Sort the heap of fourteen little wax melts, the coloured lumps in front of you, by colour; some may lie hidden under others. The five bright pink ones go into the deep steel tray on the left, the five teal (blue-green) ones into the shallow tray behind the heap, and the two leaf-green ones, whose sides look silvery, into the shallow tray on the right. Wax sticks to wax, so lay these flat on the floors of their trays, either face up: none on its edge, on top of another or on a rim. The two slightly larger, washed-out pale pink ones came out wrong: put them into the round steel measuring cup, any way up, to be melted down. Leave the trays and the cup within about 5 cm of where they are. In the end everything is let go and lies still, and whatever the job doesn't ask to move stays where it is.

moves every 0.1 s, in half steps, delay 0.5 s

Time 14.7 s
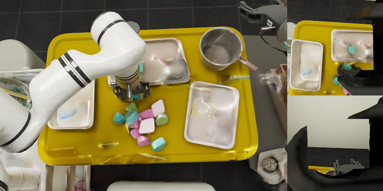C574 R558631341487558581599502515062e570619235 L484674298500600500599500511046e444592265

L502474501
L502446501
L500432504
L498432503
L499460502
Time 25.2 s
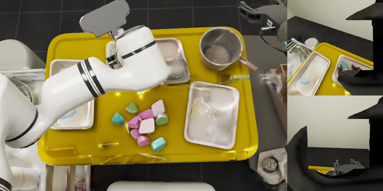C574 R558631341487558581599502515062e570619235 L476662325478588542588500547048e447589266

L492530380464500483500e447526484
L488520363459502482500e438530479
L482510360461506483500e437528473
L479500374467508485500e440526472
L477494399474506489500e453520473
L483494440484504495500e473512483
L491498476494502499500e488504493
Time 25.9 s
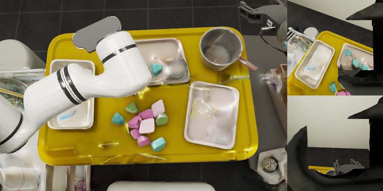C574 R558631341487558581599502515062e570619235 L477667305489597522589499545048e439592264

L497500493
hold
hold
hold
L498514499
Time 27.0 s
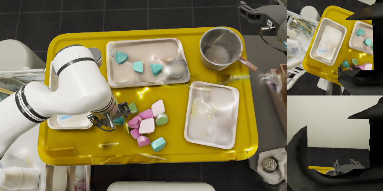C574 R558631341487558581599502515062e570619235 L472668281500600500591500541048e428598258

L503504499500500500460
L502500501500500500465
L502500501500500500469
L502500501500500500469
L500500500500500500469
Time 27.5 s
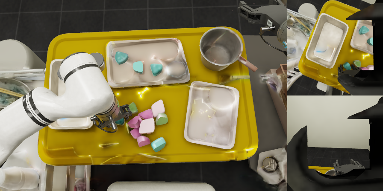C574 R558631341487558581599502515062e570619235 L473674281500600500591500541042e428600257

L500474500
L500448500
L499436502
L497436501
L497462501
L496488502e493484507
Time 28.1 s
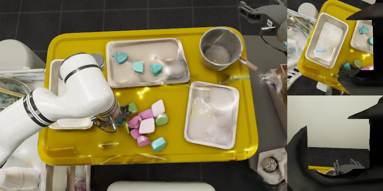C574 R558631341487558581599502515062e570619235 L473673280500600500591500541033e428600257

Le493490503
hold
hold
hold
hold
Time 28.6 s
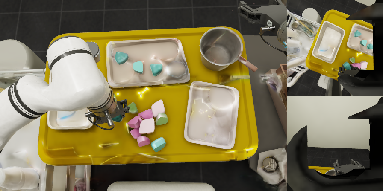C574 R558631341487558581599502515062e570619235 L473661280500600500591500541033e429595261

hold
L502506527500496500490
L503512553500492500490
L506512567501488498490
L508512564501488498490
L508512564502490501490
L510512565500490500490
L511512566501490498490
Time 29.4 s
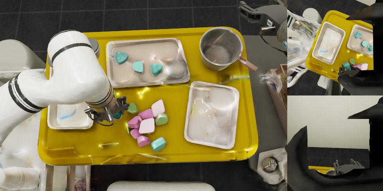C574 R558631341487558581599502515062e570619235 L473662284500600499590501543033e429593262

L511512563503490499490
L509518557502490501490
L510524548500490500490
L509516527
L510518511
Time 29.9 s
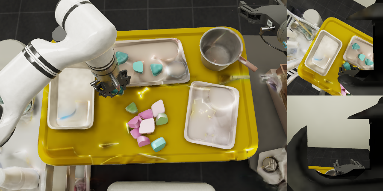C574 R558631341487558581599502515062e570619235 L473665301500600499585501552033e436588266

L507526507
L503518502500500500514
L504506500501500498511
L503502499500502500509
hold
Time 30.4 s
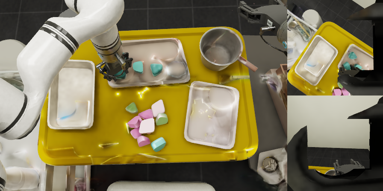C574 R558631341487558581599502515062e570619235 L474670313499600500581501559033e447583269

hold
hold
L500470500
L500440500
L496456502
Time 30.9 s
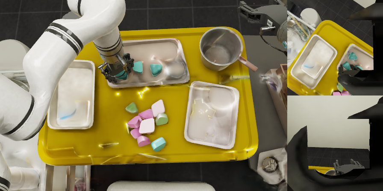C574 R558631341487558581599502515062e570619235 L474673314500600500581500559043e449584269

L496486502
hold
hold
hold
L500500496e496502500
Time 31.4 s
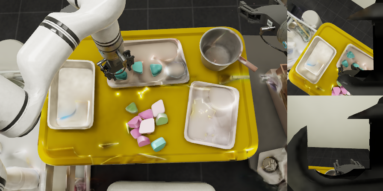C574 R558631341487558581599502515062e570619235 L475666314500600500581500558043e448582269

L506502487500504500500e490508496
L512504477500510500500e484516495
L512506465499514502500e483520494
L514508455499518502500e480526490
L517510445498520499500e477530488
L516510439498520499500e478530486
L513508437499520502500e481528486
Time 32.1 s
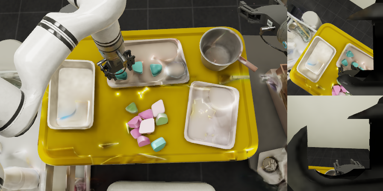C574 R558631341487558581599502515062e570619235 L476665312500600501583500556043e446582269

L510506441500520500500e482526487
L509504447498516499500e482522487
L503504460500512500500e487516490
L504502474500508500500e493512493
L499502490e498506496
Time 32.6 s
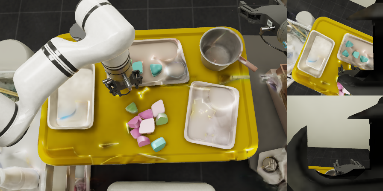C574 R558631341487558581599502515062e570619235 L480667299500600500591500541043e441589267

hold
hold
hold
hold
hold
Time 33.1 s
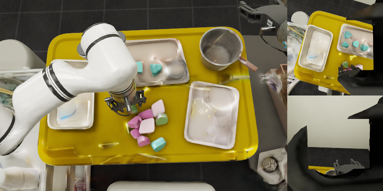C574 R558631341487558581599502515062e570619235 L482668289500600500595500531043e438593264

hold
L501510498
L501522498
L503524499
L502520501
L502518501
L500520500
L502512501500500500460
L502504501500500500460
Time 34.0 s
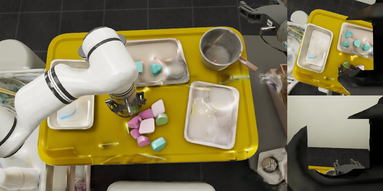C574 R558631341487558581599502515062e570619235 L482670289500600500595500531043e438594263

L502500501501500498471
L502500501501500498471
L501500503500498500471
L500474504
L499448502
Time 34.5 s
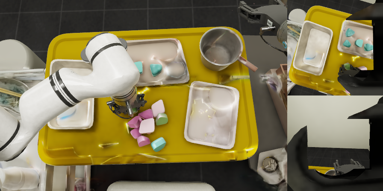C574 R558631341487558581599502515062e570619235 L482674289500600500595500531030e438596262

L499436502
L497436501
L497462501
L497488501
hold
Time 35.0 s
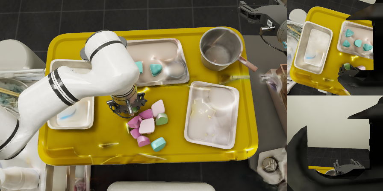C574 R558631341487558581599502515062e570619235 L482671289500600500595500531030e438595263

hold
hold
L526498492500496500490
L555498487500490500490
L573504481500490500490
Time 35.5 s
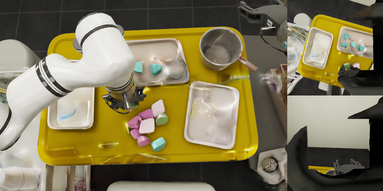C574 R558631341487558581599502515062e570619235 L482661289500600500595500531030e439590266

L574508482500490500490
L575510480500490500490
L575508480501490498490
L575508480501490498490
L573508481500490500490e559478496
L573508481500490500490e559472496
L574506482499490497490
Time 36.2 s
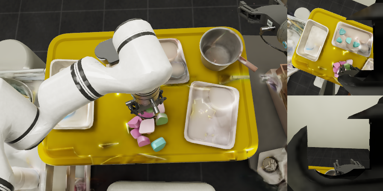C574 R558631341487558581599502515062e570619235 L496662286499600500591501541030e450589266

L574508479499490497490
L575510478500490500490
L566522480500492500490
L555532482501494498490e557482472
L532524487e533486485
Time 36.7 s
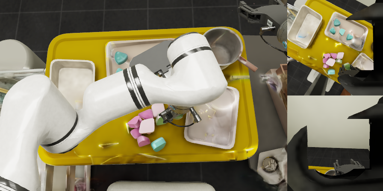C574 R558631341487558581599502515062e570619235 L514664282499600500586500551030e465586264

L519520493
L508530498
L505522496500500500514
L505506496498500499511
L503500499500500500509
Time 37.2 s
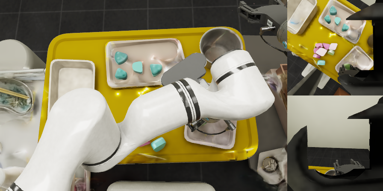C574 R558631341487558581599502515062e570619235 L528669278500600500581500559030e480582258

hold
hold
L502502497
L501472498
L500442500
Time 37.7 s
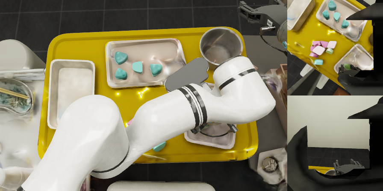C574 R558631341487558581599502515062e570619235 L530673278500600500581500559039e483582257

L499454506
L499484506
hold
hold
hold
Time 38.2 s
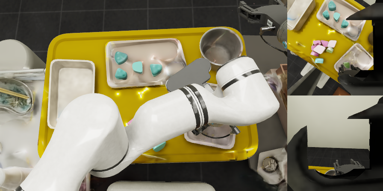C574 R558631341487558581599502515062e570619235 L531669277500600500581500559040e482581257

L493498500496500500500e492500505
L476498497486502496500e472504518
L454496498476502490500e441510534
L432494496469502486500e413516543
L414494494465502481500e393520540
L405492486464502478500e381524530
L400492483467500477500e379526517
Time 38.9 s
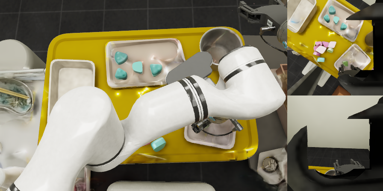C574 R558631341487558581599502515062e570619235 L530665277501600498582501558040e479579259

L410492478473500479500e389524505
L425494480480500483500e411520497
L453496485488500488500e442512495
L478498494496498495500e472506497
L495500497
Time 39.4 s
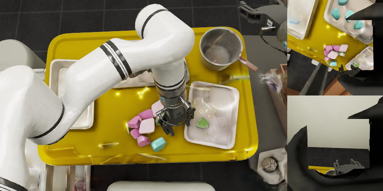C574 R558631341487558581599502515062e570619235 L511663273516594469585503552040e458583267

L499500502
hold
hold
hold
hold
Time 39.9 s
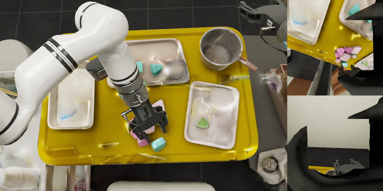C574 R558631341487558581599502515062e570619235 L499662269526587457586500552040e441587267

L502518489500498500510
L505534480500496500510
L506536478499496502506
L509528482
L508522486
L507520488
L506518490
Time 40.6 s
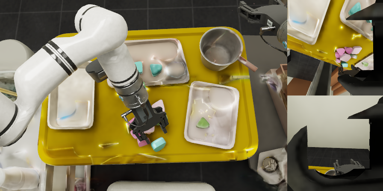C574 R558631341487558581599502515062e570619235 L499664268527587458585500553046e441588267

L506518490
L503512495500498500460
L502504497500498500460
L500502500500498500464
L499502502500500500464
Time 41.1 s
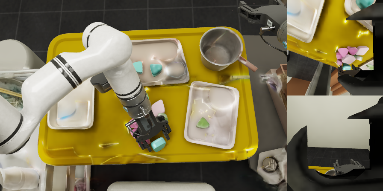C574 R558631341487558581599502515062e570619235 L500671265527587458584500554049e440592265

L499502502500500500464
L499476502
L500452500
L500438500
L497438501
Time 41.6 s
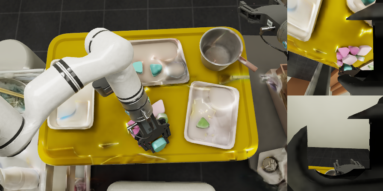C574 R558631341487558581599502515062e570619235 L501672264527587458584500554037e440593264

L497462501
L497488501
hold
hold
hold
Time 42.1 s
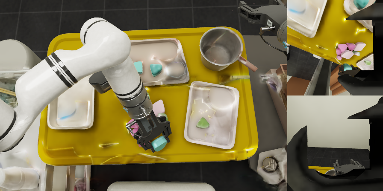C574 R558631341487558581599502515062e570619235 L501663264527587458584500555037e439591265

L501498522513504501490
L503498544528508501490
L505500557535508500490
L503506556537508501490
L503506556537510501490
L503506556536510503490
L502506558537510504490
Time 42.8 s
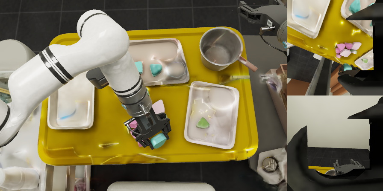C574 R558631341487558581599502515062e570619235 L501660266526589463585497553037e438588267

L505504557537512504490
L505504557536510506490
L506504555536510506490
L509504555535512508490
L510504553535512508490
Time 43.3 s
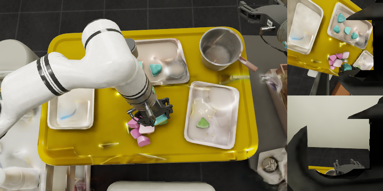C574 R558631341487558581599502515062e570619235 L502661280522597492589484542037e436585267

L511504551535512508490
L509504550534510509490
L511502551534510509490
L512502550534512509490
L512504550534512509490
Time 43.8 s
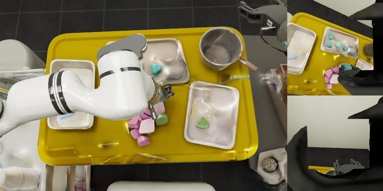C574 R558631341487558581599502515062e570619235 L502663295516596522594479526037e437584268

L512504550533510511490
L512504550532510513490
L512504550534510514490
L513504548534508514490
L514506546534508514490
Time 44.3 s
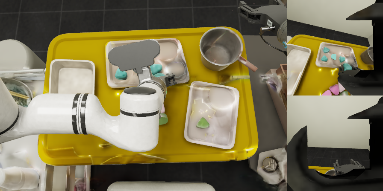C574 R558631341487558581599502515062e570619235 L502664309510586550598482511037e442586268

L515516540530508512490e550512488
L516526535526508511490e553514483
L517526522515506507490
L514532504
L508522498498502499514
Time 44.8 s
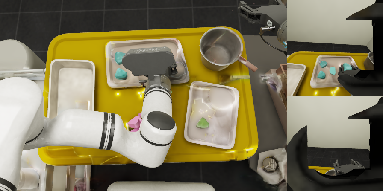C574 R558631341487558581599502515062e570619235 L503665323504567574600493501037e451591265

L505508496498502499511
L504502498500502500509
hold
hold
hold
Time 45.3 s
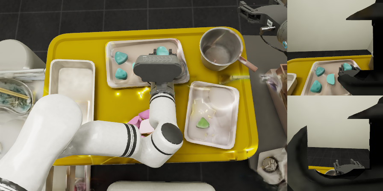C574 R558631341487558581599502515062e570619235 L504671330503555583600500497038e459595262

L501458498
L500414500
L493432512e493452526
L488476512e503476511
hold
hold
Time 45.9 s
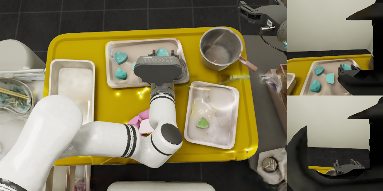C574 R558631341487558581599502515062e570619235 L505671329504556583600499496047e459594262

hold
hold
R481510481491506506489 L477498488490500501500
R460518462482512515489 L451496477478500501500
R446520455479514515493e487496513 L430490480477496503500
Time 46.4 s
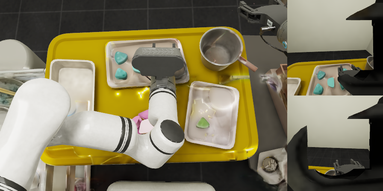C574 R558631341487558581599502515062e570618235 L505661330504556583600500496047e456587266

R449520457479514515500e493494515 L428488484477496503500
R457520455479514511500 L434492478477498503500e424476505
R454520456481516512500 L433492480478498501500e423480500
R446520455480516514500e482492517 L430496476477496500500
R450520455480518514500e492488521 L434492478477496500500
R456516457480516509500 L435490476476498501500
R454518456479518511500 L435492476476498501500
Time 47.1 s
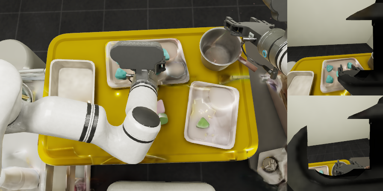C574 R548636331489569572599516501052e566618238 L494660323504570571600500495047e444579270

R448520454479518511500 L435492476478498501500
R448522454480518509500e487486520 L436492475478498501500
R450520455480518509500 L436492475477498500500
R454520456479518508500 L437492476477496500500
R451520454480518506500 L436492475476496501500
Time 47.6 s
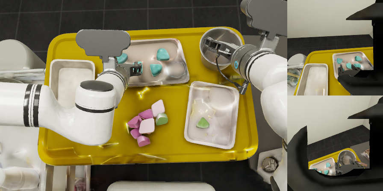C574 R536641319491580560595526480052e560616242 L478659316503584553600500495047e427571269

R449520453481518507500 L438492474476498501500
R451520454480520506500 L437492476477496500500
R453520455481520505500 L438492474477496500500
R450518455482518503500 L436492470476496501500
R451520454481520505500 L439494470476496501500
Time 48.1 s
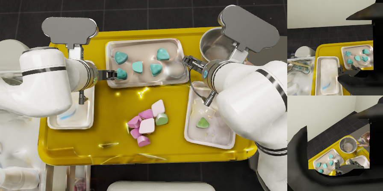C574 R524647307493589545586528457052e553613246 L463657308502594534600500495047e414562264

R451520454482520503500 L439494470476498501500
R451520454480520502500 L439492470476498501500
R450518455482520503500 L464496483486496501500
R450518455483520501500 L490500494
R469510474490510501500
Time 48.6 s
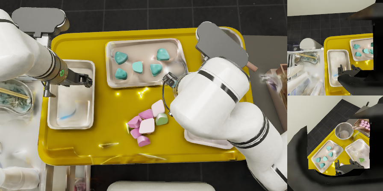C574 R512653295496595529573523435052e549608251 L447656301501599513600500495047e408557260

R473508479491508499500
R473512472488516500500e485478512
R468510471490512501500
R482506487494506499500
R484506488494506499500
